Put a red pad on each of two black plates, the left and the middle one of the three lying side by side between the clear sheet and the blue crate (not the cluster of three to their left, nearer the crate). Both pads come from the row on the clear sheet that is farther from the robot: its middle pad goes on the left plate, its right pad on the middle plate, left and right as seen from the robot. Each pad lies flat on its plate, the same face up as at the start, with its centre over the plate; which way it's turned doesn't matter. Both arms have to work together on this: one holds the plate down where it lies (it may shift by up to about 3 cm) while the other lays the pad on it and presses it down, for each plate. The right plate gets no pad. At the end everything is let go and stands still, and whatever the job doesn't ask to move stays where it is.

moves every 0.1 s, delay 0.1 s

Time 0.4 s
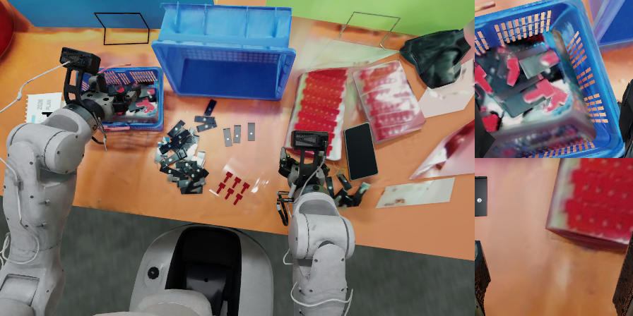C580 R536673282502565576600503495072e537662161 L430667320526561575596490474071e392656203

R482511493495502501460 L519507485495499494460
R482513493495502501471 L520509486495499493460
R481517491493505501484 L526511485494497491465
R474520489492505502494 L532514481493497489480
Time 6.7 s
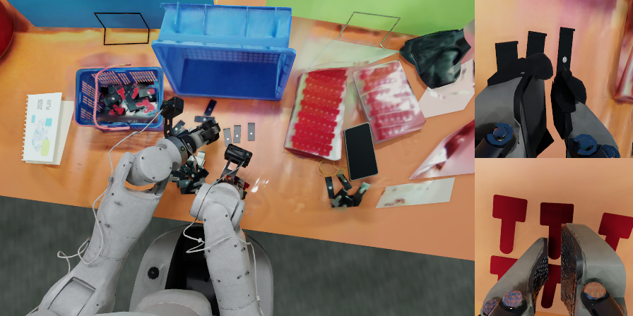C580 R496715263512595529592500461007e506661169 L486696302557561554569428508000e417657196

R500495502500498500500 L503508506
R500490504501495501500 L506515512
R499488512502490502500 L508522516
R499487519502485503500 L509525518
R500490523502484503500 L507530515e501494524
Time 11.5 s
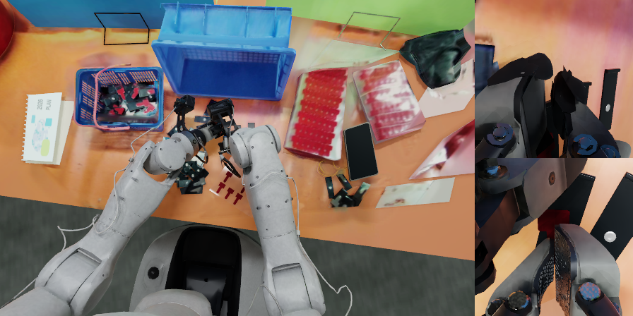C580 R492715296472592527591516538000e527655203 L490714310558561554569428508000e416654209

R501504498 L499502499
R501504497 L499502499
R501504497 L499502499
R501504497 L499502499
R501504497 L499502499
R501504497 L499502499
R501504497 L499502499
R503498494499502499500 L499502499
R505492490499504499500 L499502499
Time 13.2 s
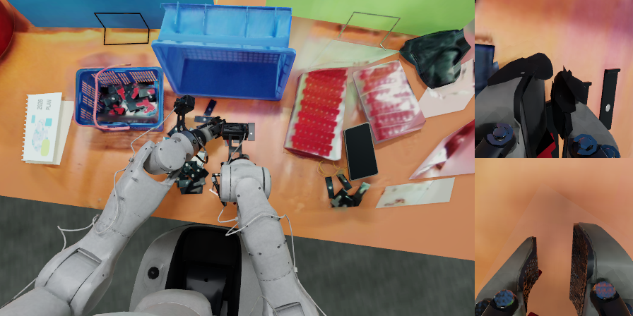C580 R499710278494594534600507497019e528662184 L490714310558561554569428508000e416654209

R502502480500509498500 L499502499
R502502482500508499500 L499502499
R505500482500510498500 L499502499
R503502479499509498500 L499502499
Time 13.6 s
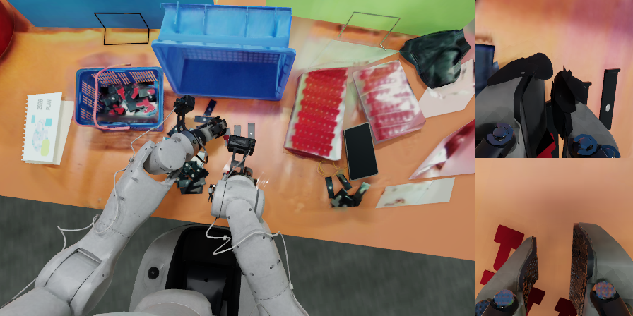C580 R501710269504594535598504480019e527663176 L490714310558561554569428508000e416654209

R500501488500505499500 L499502499
R500501490500505500500
R502500491500506500500e480500486
R501501490500505499500e475499484 L499501499
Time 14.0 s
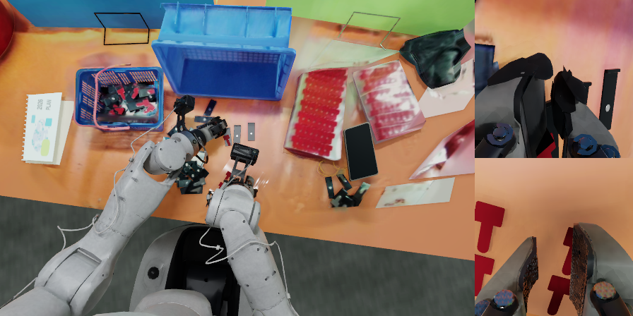C580 R502710264509593534596502471019e525664171 L490714310558561554569428508000e416654209

R500502490499505500500 L499501499
R501501491499505500500 L499502499
R502500493500505500500e479497488 L499502499
R501501492500504500500e473496486
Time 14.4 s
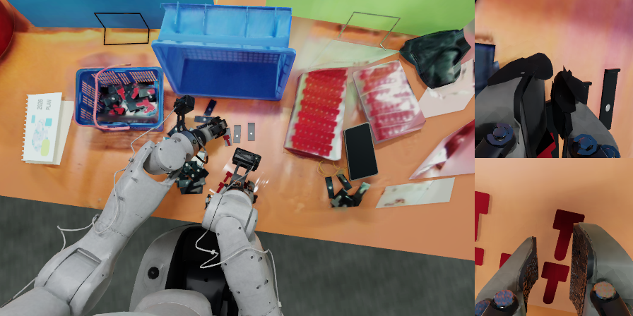C580 R503711261512593534594500465019e518663166 L490714310558561554569428508000e416654209

R499502492499504500500
R501501496
hold
Re495499498
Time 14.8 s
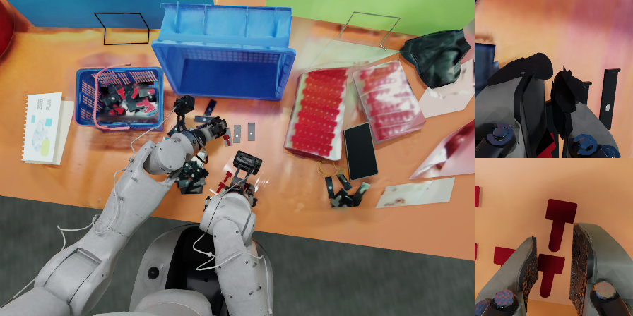C580 R503711259514593533593500462019e512662163 L490714310558561554569428508000e416654209

Re495499498
hold
hold
hold
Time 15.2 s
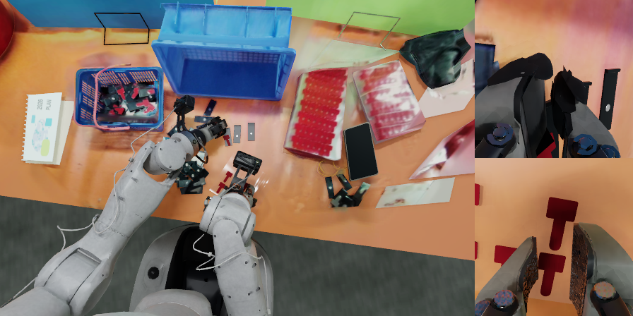C580 R503711259514594533592500462019e511662163 L490714310558561554569428508000e416654209

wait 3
R499503500499500501500
R499506500498500502500
R500507500497500502500
R500507500497500501500e488498504
R499504501e486497502
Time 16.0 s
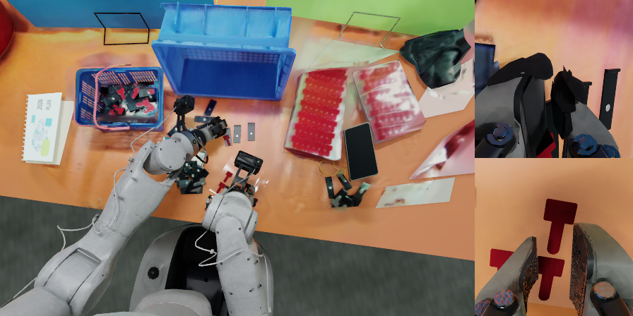C580 R503713259512595530592500462019e511662164 L490714310558561554569428508000e416654209

R498504500
R500505499
R500504499
R500503499
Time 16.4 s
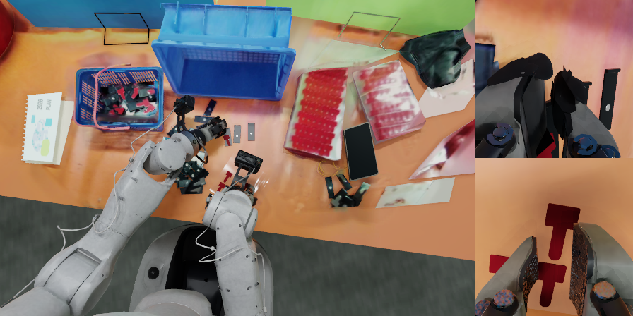C580 R503714259512595529592500462019e508661164 L490714310558561554569428508000e416654209

R500502499499500500486
R500502499499500500486
R500502499499500500492
hold
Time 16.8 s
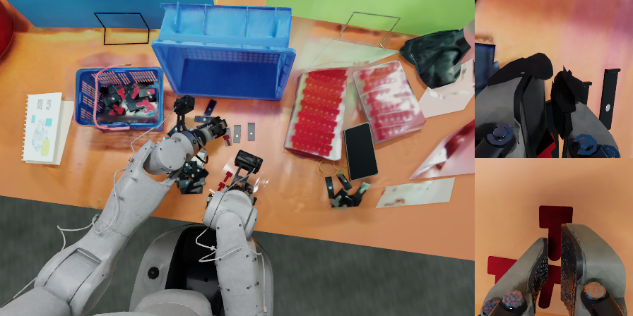C580 R503715259512595529592500462007e508661164 L490714310558561554569428508000e416654209

hold
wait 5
R499495503500498501500 L501497501
R499489507500496501500 L502492502499501500500
R499486519502490502500 L508488504500503500500
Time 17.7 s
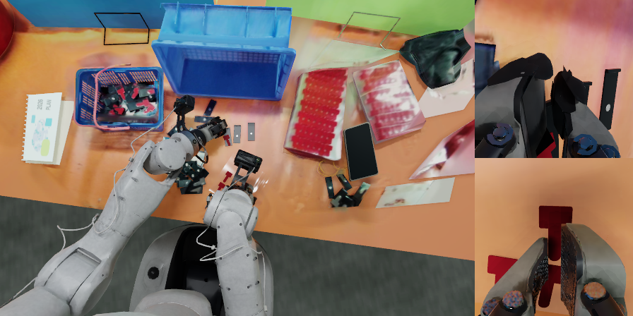C580 R503714259510596528593500463007e508662165 L490714310558562554569428508000e416654209

R499485530503485504500 L514485507501504499500
R501489534503484504500 L519488508501505499500
R501493536503484503500 L521493508501505499500
R501496536503483503500 L520500507501505499500
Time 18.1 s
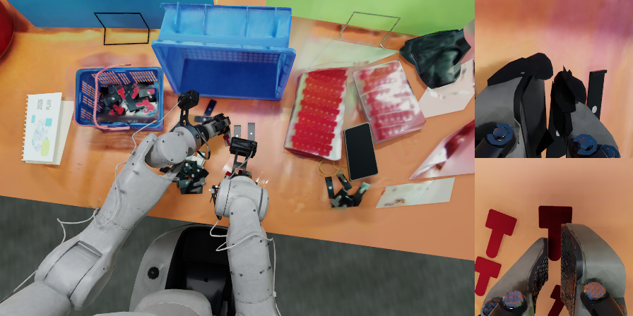C580 R501711269498595530599507484007e512662174 L493712312560563550570429505000e417652213

R501496536503483503500 L517504506501505499500
R502497533503485503500 L510505503500503499500
R501497528503488502500 L504502501
R502498523502490502500 L501502499
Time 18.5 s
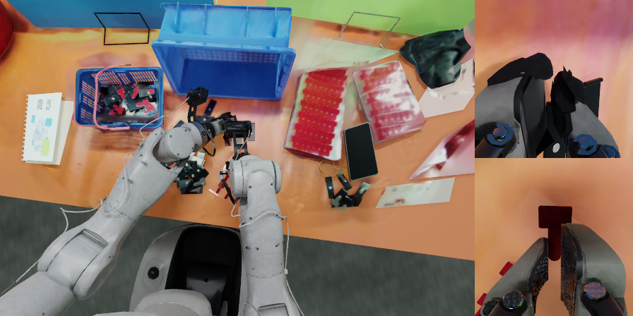C580 R500711281486594531599512508007e517662185 L498714313563562547570429501000e420649219

R501498514501494501500 L501501499
R502498512501496500500 L501501499e495500503
R499498512502495501500 L502501499e494500503
R500498513502495501500
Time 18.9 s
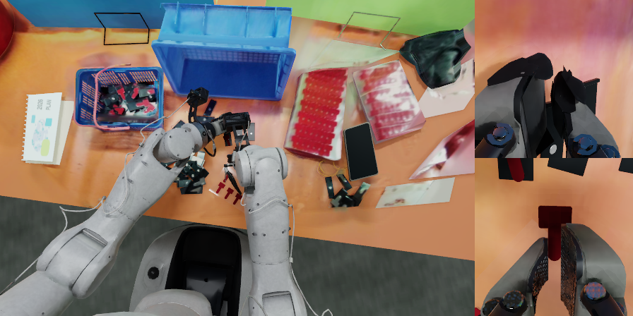C580 R500711286481594529597514518007e520660190 L498714313563561547569428501000e420649219

R501498511501496501500
R501498510501496501500
R501497511502496500500
R501498510502496500500
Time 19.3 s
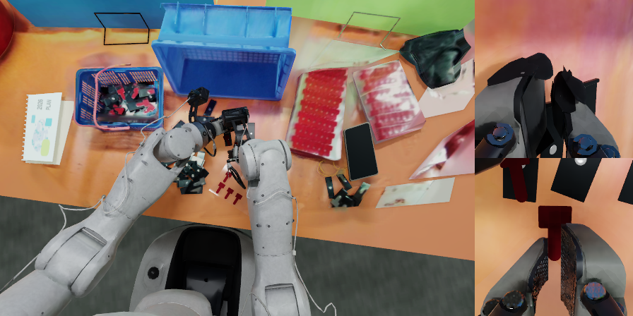C580 R500711289477593529596516524007e521659194 L499714313563561547569428501000e419649220

R500498509501497501500e511497508
R501498505e510498505
R502497504
R500498503
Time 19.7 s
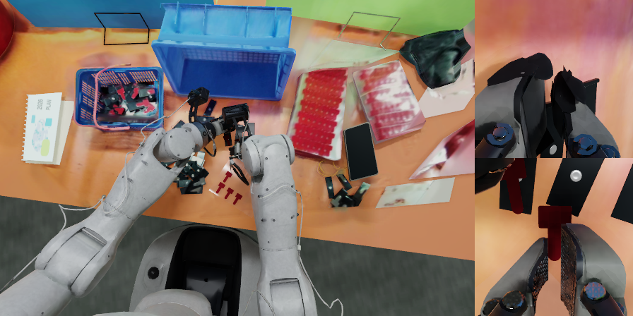C580 R500711291475593528595517527007e524658196 L499714313563561547569428501000e419649220

R499498502
R499498502
R500497502
R500498502
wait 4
R501500501 L500494499
L501488499
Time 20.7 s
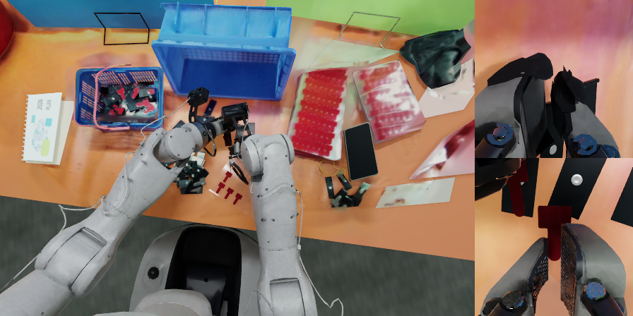C580 R500711292475593529595516528007e524658196 L498714313563562547570428501000e419649219

L502488501
R502500501 L508491502
R503500502501500499500 L511496502
R503500502e509500501 L510495502
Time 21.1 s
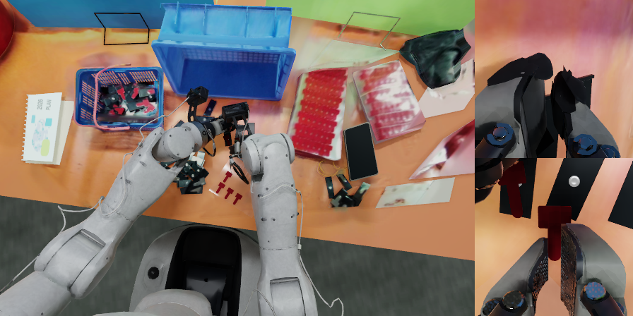C580 R500711293476593529595516528007e524658197 L498712312562563547570429502000e419649219

R503500501e511499502 L508496502
R504500502 L505500502
R502500502 L505500501
L503499501
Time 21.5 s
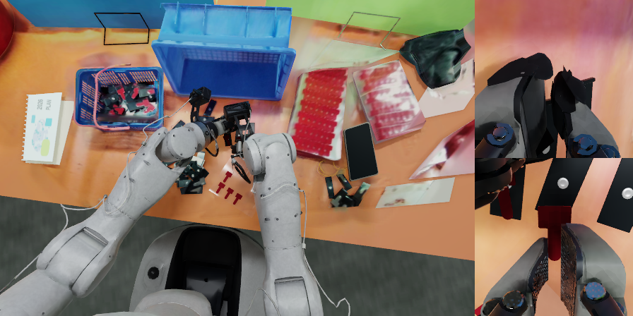C580 R502711293477593530595515528007e527658197 L500714313562563547570429502000e420648220

L502501500
L502503500
Re507499502 L501502500
Re507499501 L501502499e495499503
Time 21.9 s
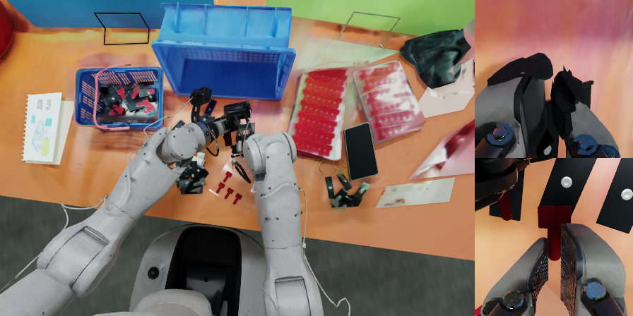C580 R501711293476592530595515528007e527658197 L500714313563561547569428500000e420648220

L501502499
hold
hold
L499501499
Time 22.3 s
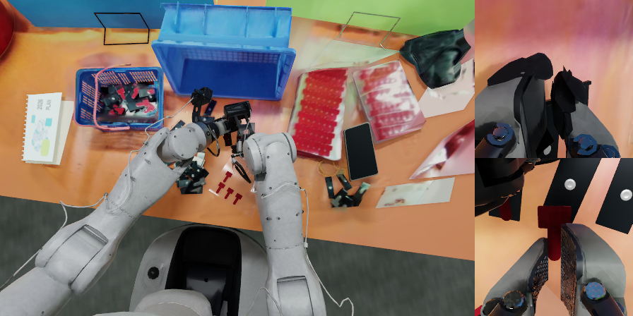C580 R502711293477593530595515528007e528658197 L501714313563561547569428501000e420648221

L499501499
L499502499
L499502499
hold
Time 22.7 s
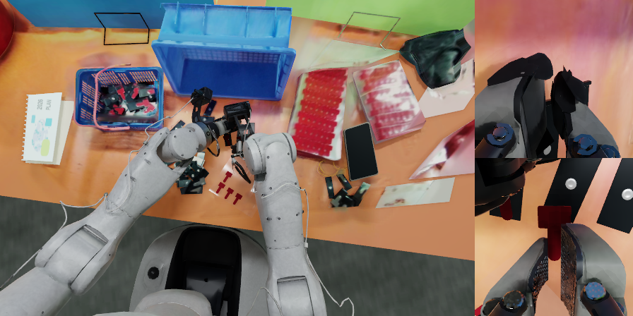C580 R502711293476593530595515528007e529658198 L501714313563561547569428501000e420648221

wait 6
R500502507
R499505514
R499506514
R499507511
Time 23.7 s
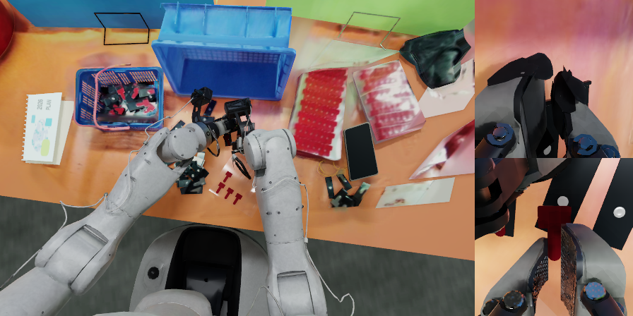C580 R502712297477593530595515527007e528657200 L501714313563561547569428501000e420648221

R499507505
R499505502
R499502500500500500509e506499502
R499500500500500500509e507499502
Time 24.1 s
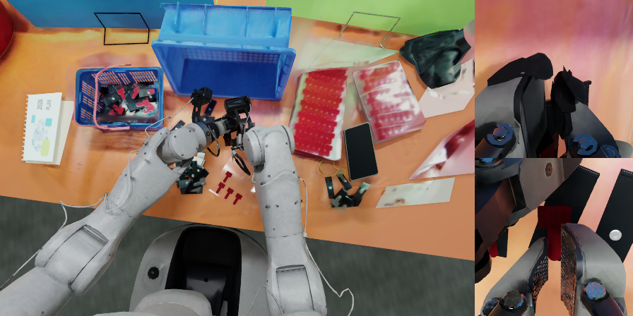C580 R501715299476592530595516527007e528655202 L501714313563561547569428501000e420648221

R501498500500500499507
R501495500
R500495500
R500497502
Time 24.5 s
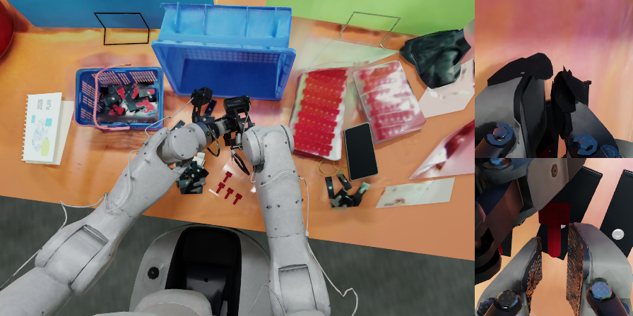C580 R501714299477593530595515527014e530655203 L501714313563561547569428501000e420648221

R500500501500500500485
R500501500500500500485
R500504499500500500493e507499502
R500506500e508498502
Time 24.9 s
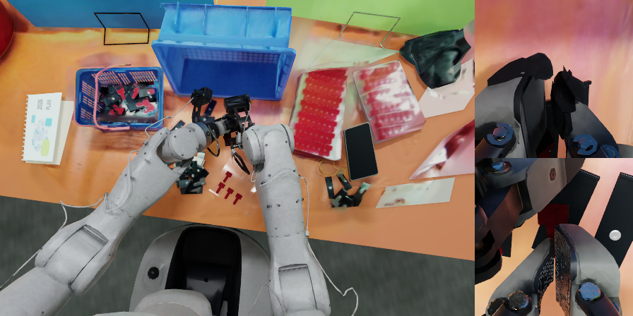C580 R501713299476592530595516527000e530655203 L501714313563561547569428501000e420648221

R502507499
R500506499
R500505498
R500504497
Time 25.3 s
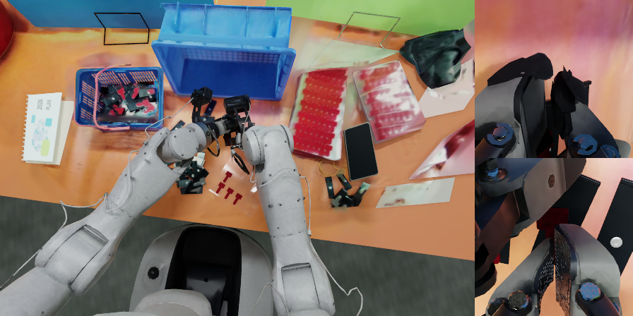C580 R501715300476592531595515527000e532655204 L501714313563561547569428501000e420648221

R501504497
R501504497
R500504497
R501504497
R501504497
R500504497
R501504497 L501501500
R501504497 L503501500
R500504497 L503501500
R500504497 L502501499
R500504496 L501502499
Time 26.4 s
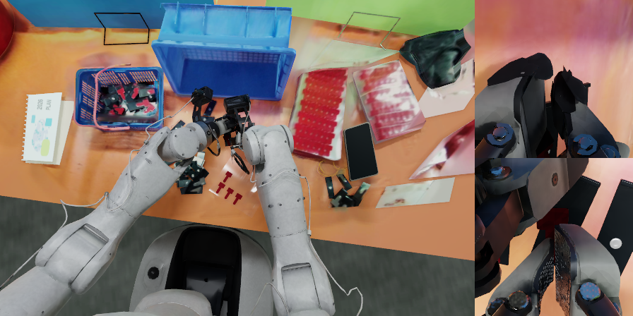C580 R501715300476592531595515527000e532655204 L501714313563561547569428501000e420647221

R500504496 L501502499
R500504497 L501501499
R500504497 L501501498
R500504496 L501501498
R500504496 L501501498
R501498496 L501498498
R502492496 L501494498
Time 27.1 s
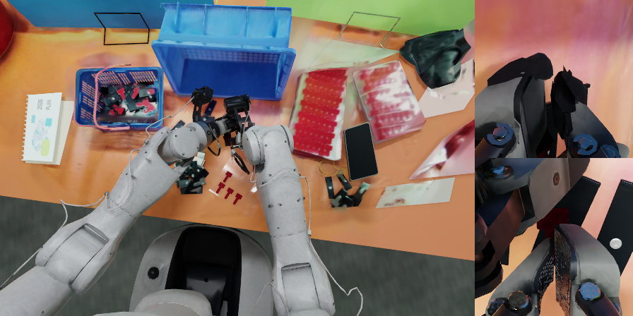C580 R501715300476592531595515527000e532655203 L501714313563561547569428501000e420648221

R509479495503500501500 L497477497
R514467495506501502500 L494460496
R521466492507502502540 L490451494503500498540
R521468491508501502540e527504478 L485454490502500498540
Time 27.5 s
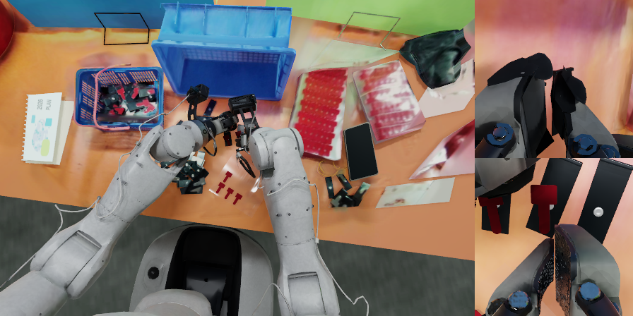C580 R505705298475590535595515527004e536656199 L498705311562563547570429502004e415650218

R524471489508501502540e531502478 L479460487501501499540
R526471489508501501540 L478461487502501499540
R516483493505501501539 L487475492502500499539
R506495497501501500526 L498488497502500499525
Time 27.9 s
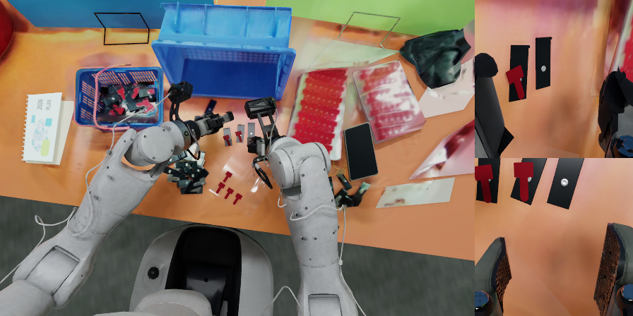C580 R514694294474585545595515527061e545657191 L490691307562562547570429502061e406654213

R499501498499500500511 L503496499501501499510
L503496500
L502496500
L502496500
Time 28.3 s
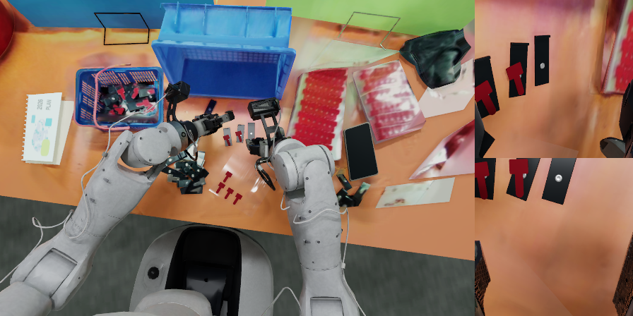C580 R515693294474585545595515527079e546657190 L489690306562562547570429501079e405654212

L502496500
L502497500
L501498500
hold
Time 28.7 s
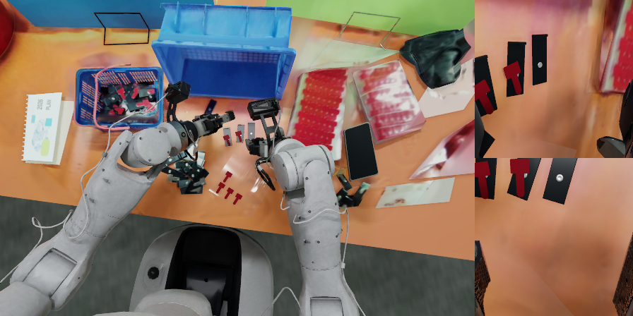C580 R515693293474585545595515527079e546657190 L490690306563562547570428501079e404654212

hold
hold
hold
hold
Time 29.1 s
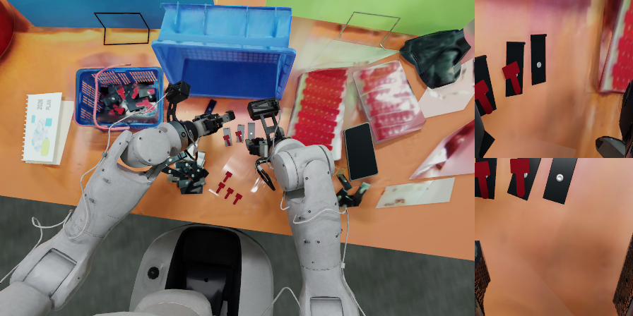C580 R515693293474585545595515527079e546657190 L490690306563561547570428501079e404654212

hold
hold
hold
hold
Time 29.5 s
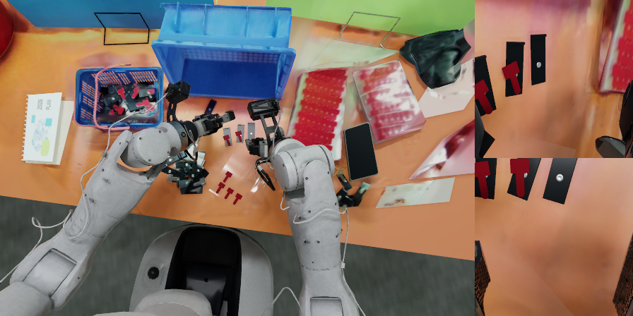C580 R515693293474585545595515527079e546657190 L490690306563561547570428501079e404654212

hold
hold
hold
hold
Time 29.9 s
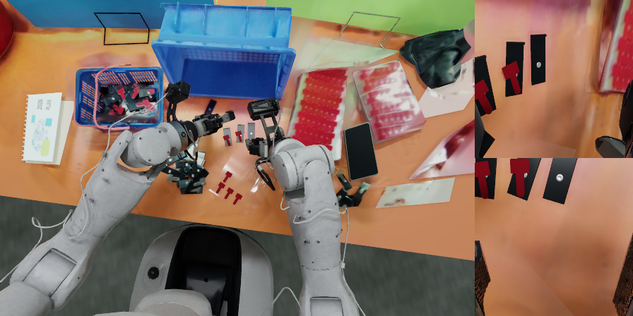C580 R515693293474585545595515527079e546657190 L490690306563561547570428501079e404654212

done
